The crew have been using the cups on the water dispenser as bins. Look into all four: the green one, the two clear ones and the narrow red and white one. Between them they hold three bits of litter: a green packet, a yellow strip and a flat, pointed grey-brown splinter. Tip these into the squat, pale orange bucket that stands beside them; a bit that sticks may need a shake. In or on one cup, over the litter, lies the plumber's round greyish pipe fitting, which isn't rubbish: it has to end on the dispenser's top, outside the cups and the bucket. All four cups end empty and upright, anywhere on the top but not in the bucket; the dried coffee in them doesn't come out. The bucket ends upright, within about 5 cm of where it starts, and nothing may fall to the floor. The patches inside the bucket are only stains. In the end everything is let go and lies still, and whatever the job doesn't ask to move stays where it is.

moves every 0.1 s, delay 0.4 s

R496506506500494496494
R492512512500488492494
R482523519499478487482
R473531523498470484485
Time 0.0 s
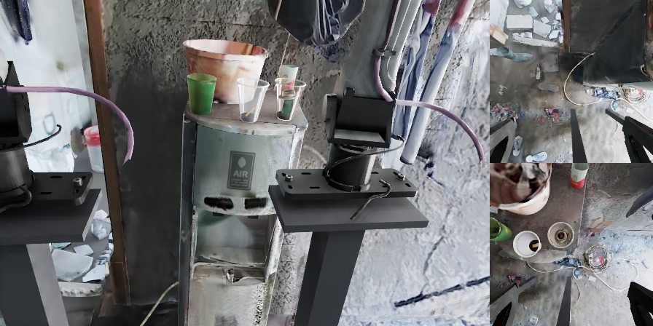C527 R542494436491586550599501516090 L407497414494588547599498516090

R467537525498464482475
R464539526499461480482
R464542527499460480474
R464545527498459480483
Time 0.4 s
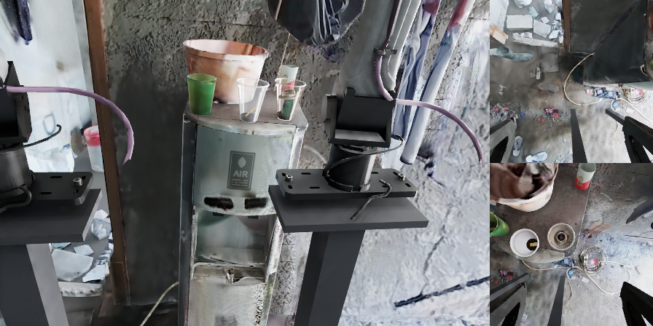C527 R537499440491588547594493532070 L407497414494588547599498516090

R471553526496462481490
R476559524493464481500
R493564520489474484500
R506566516486483487500
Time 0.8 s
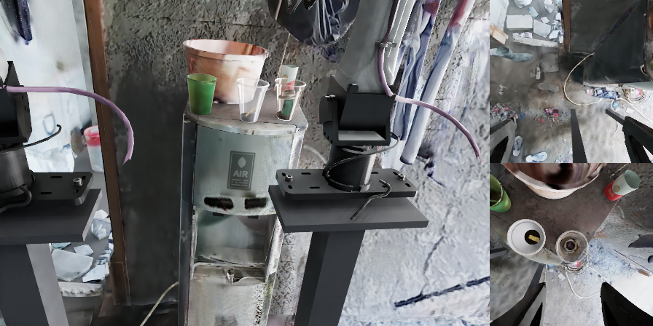C527 R525513448490592539572480567037 L407497414494588547599498516090

R513550508487492492500
R513535502489498496500
R509517498493500498500
R504508496495500499500
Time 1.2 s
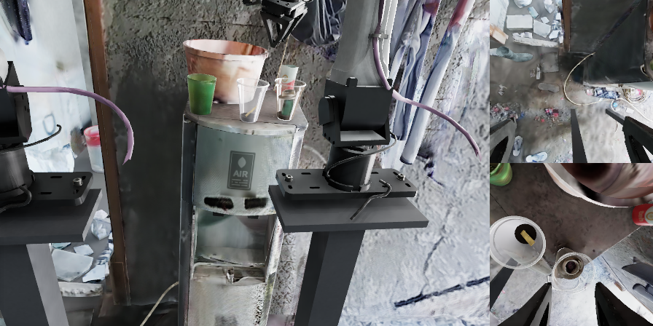C527 R520533456495597525546480586035 L407497414494588547599498516090

R502505495496499499500
R501504495496499500500
R501504495496499500500
R502504495496500499500
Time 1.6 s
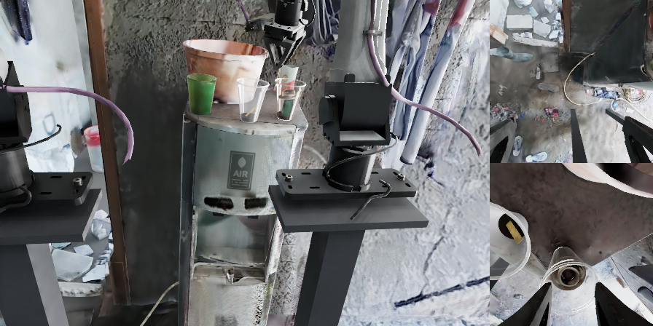C527 R524540457497598519545484588035 L407497414494588547599498516090

R502504495496500499500
R502504495496500499500
R502504495496500499500
R502504495496500499500
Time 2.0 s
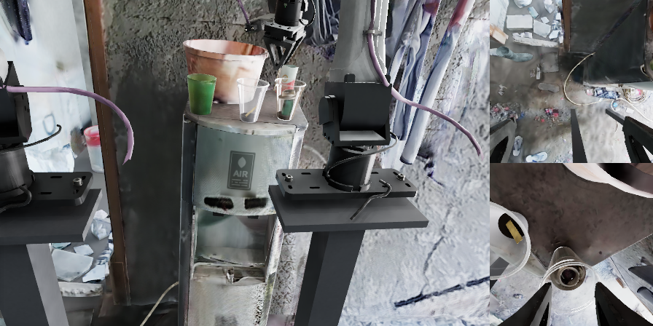C527 R524541457497598519544484588035 L407497414494588547599498516090

R502504495496500499500
R502504495496500499500
R501504495496500499500
R501503496
R501501497
R501500498
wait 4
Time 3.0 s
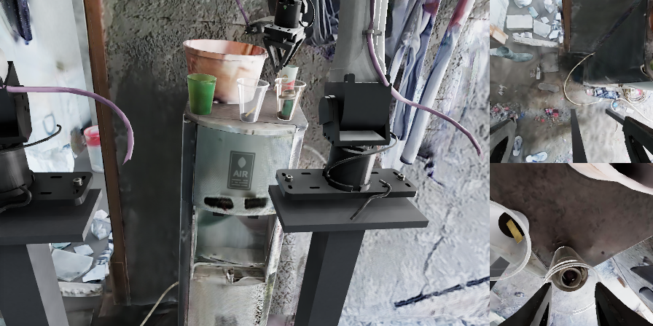C527 R524541457498599517544486589035 L407497414494588547599498516090

R504503498498501500500
R507507497497502500500
R509510497496502500500
R508512496496502499500
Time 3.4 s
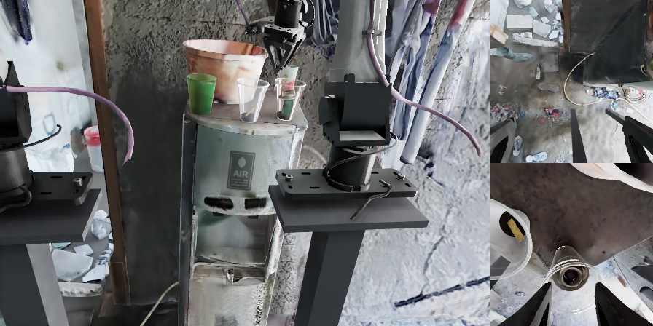C527 R524541456498599517544486589035 L407497414494588547599498516090

R506512495496501499500
R503510495497501499500
R503510495496501499500
R504512494496501499500
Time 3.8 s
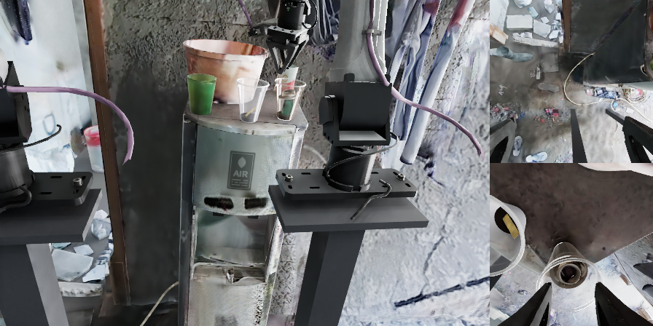C527 R526543457499599515546488588035 L407497414494588547599498516090

R505513494495501499500
R505511495496501500500
R503509495
R501507496498500499500
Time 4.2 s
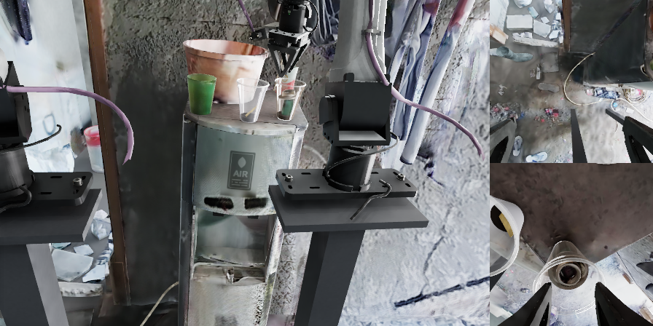C527 R527545456499599512547490588035 L407497414494588547599498516090

R500505496
R499505495
R499505495
R499505495
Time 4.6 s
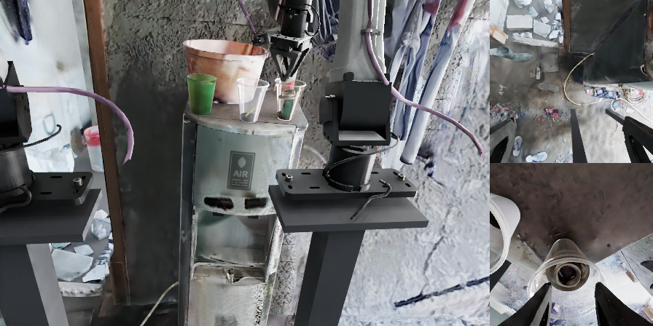C527 R528547456500599511548491587035 L407497414494588547599498516090

R500505496
R500505496
R499505496
R499505496
R500505496
R500505496
R500505496
R499505496
R500505496
R500504496
R500503497
R500503498
R500503498
R499503498
R499503498
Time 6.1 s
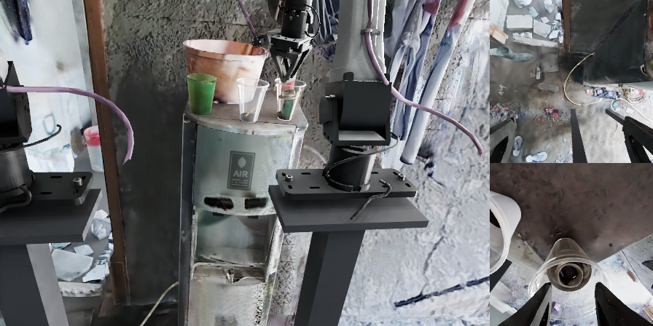C527 R529548456500600509548492587035 L407497414494588547599498516090

R500502498
R500503498
R500503498
R499502498
R499502498
R500502498
R500510497497501500500
R501518496495501499500
R502521495494501499500
R503520496494501499500
R504515496495501499500
R505513497496502499500
R505510498497502500500
R504509498497502500500
R502510498497501500494
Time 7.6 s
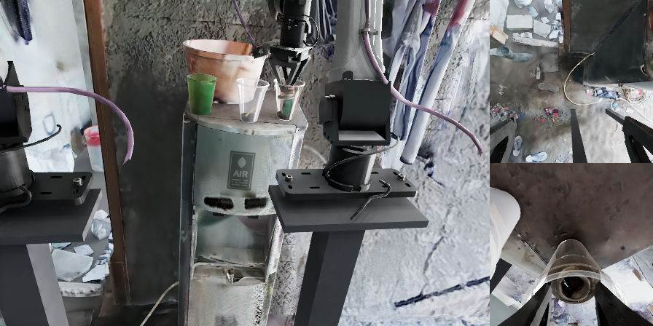C527 R529554455501600503548497588035 L407497414494588547599498516090

R501510498497500500494
R501509498498500500489
R500506498498500500493
R500505498498500500494
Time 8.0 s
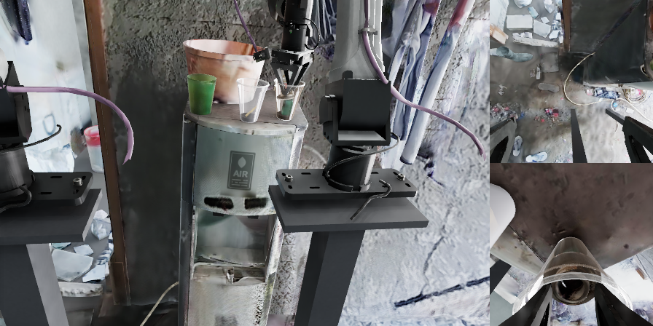C527 R530555455502600501549498587032 L407497414494588547599498516090

R500505498498500500495
R499495498501500500495
R500500500500500500505
hold
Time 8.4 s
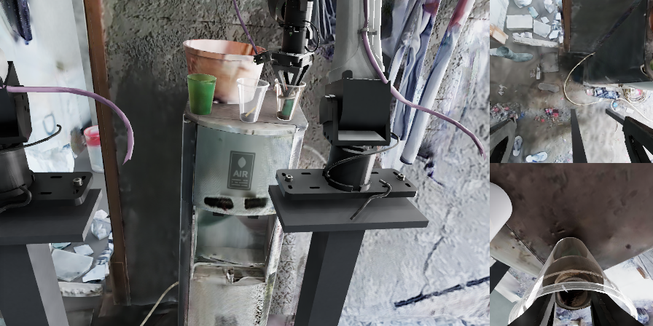C527 R531556455502600501549498587027 L407497414494588547599498516090

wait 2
R500494499502500500500
R501488498503500501500
R502481498506500501500
R502474497508500501500
R502463499511500502500
R501456501514500502500
R500458500513500502500
R500462498512500502500
R500475497508500502500
R501486496504500501500
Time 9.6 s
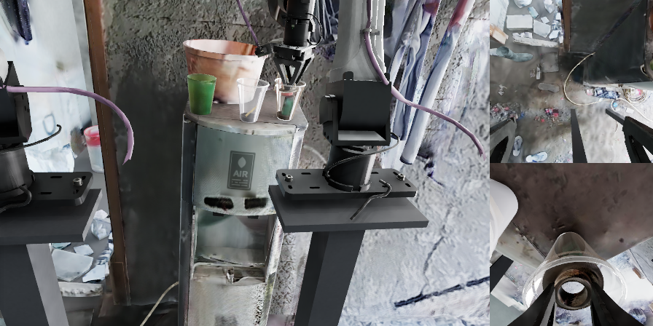C527 R531548454501600509550492587027 L407497414494588547599498516090

R501493496
R500494497
R501494497
R501494498
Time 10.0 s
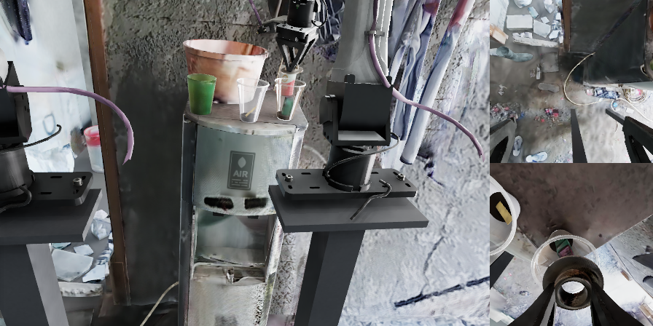C527 R531540455500598518550485585027 L407497414494588547599498516090

R500494498
R501494498
R501494498
R501494498
R501494498
R501494498
R500494498
R500494498
R500496499
R500498499
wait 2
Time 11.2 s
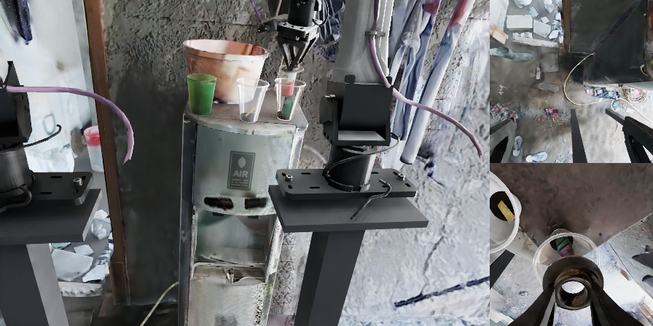C527 R531539454499598518550484585027 L407497414494588547599498516090

hold
hold
hold
hold
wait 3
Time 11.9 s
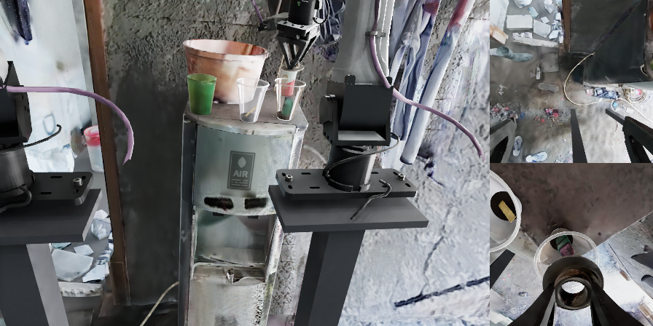C527 R531539454499598519550484585027 L407497414494588547599498516090

R493500511500497508500
R487500522500495516500
R487499543502493525500
R488501560503491531500
R490518565502489534500
R491533562501488536500
